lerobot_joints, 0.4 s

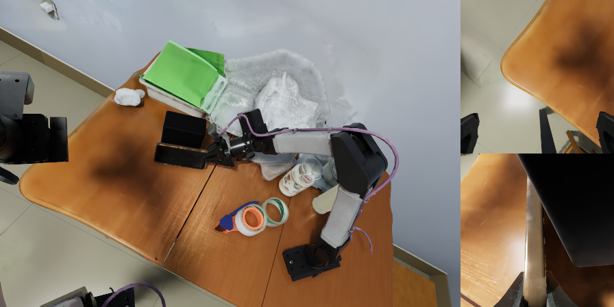R joints 22 119 65 -3 -50 -26, 357 -25 53, 3 84 -54, 91 -25 -34, 11. L joints 13 75 90 -79 6 12, 274 354 295, 44 -1 -90, -1 -100 0, 89. Camera 12 201 711, 44 -39 -81, -24 -92 32
{"right_j1.pos": 22.3, "right_j2.pos": 119.1, "right_j3.pos": 64.9, "right_j4.pos": -3.2, "right_j5.pos": -50.3, "right_j6.pos": -26.1, "right_grip.pos": 13, "left_j1.pos": 12.7, "left_j2.pos": 75.1, "left_j3.pos": 89.5, "left_j4.pos": -79.3, "left_j5.pos": 5.9, "left_j6.pos": 11.6, "left_grip.pos": 100}

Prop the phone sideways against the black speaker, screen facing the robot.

{"right_j1.pos": 22.3, "right_j2.pos": 121.2, "right_j3.pos": 64.7, "right_j4.pos": -0.2, "right_j5.pos": -49.2, "right_j6.pos": -26.0, "right_grip.pos": 0, "left_j1.pos": 12.7, "left_j2.pos": 75.1, "left_j3.pos": 89.5, "left_j4.pos": -79.3, "left_j5.pos": 5.9, "left_j6.pos": 11.6, "left_grip.pos": 100}
